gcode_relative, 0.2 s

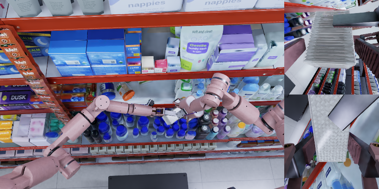R 398 -137 92, 24 18 -95, 79 54 30, 45. L 390 -105 79, -6 -94 -33, -27 -30 92, 81. Camera 0 39 1188, 41 -1 -91, -4 -100 0

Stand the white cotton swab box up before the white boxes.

T1 G91 G1 X0.0 Y0.0 Z0.0 A0.0 B0.0 C0.0 S0.0
T2 G91 G1 X0.2 Y2.8 Z0.9 A0.0 B0.0 C0.0 S81.4
